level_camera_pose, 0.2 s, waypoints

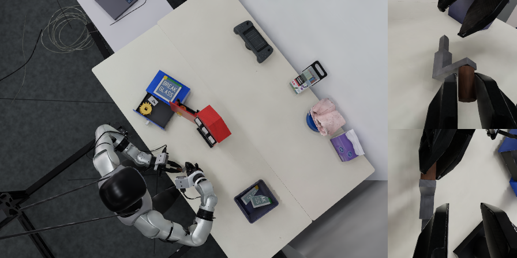R -26 1397 47, -44 75 50, -14 -60 79, 24. L -65 1437 36, 95 16 -28, -22 -32 -92, 14. Camera 1504, 0 99 15, 100 0 0
R493849262456575550486440579024 L484859259595516472478468408014

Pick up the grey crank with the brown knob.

R495846260455574550487439578024 L484859259595516472479468408000
